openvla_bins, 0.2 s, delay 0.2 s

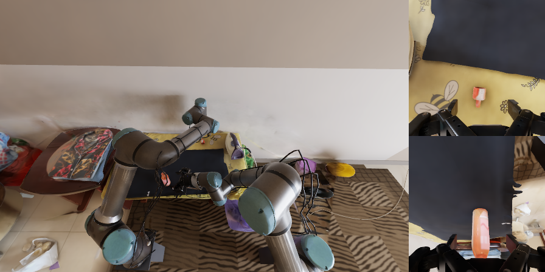R -188 269 941, -80 17 57, -28 74 -61, 87. L -18 6 1177, 1 70 71, -98 14 -13, 87. Camera 1049, 0 -64 -77

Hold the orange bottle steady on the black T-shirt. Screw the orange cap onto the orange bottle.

120 130 133 128 128 128 217 129 134 134 127 132 132 254
